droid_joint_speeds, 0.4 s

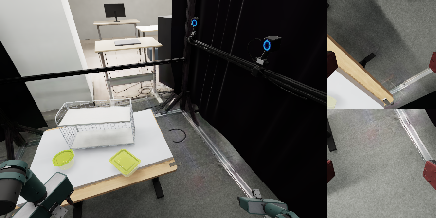R joints 118 -89 74 75 -9 -52 -157, 597 -410 -20, 58 -1 -81, -5 -100 -2, 86. L joints -125 -59 144 -132 -35 114 41, 457 356 170, 0 2 -100, -94 33 0, 86. Base. Head 0 36. Camera 252 0 776, 80 1 -59, 1 -100 0

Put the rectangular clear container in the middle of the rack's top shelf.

[0.00, 0.00, 0.00, 0.00, 0.00, 0.00, 0.00, 0.00, 0.00, 0.00, 0.00, 0.00, 0.00, 0.00, 0.00, 0.00, 0.044, 0.018, -0.088, 0.00, 0.00]
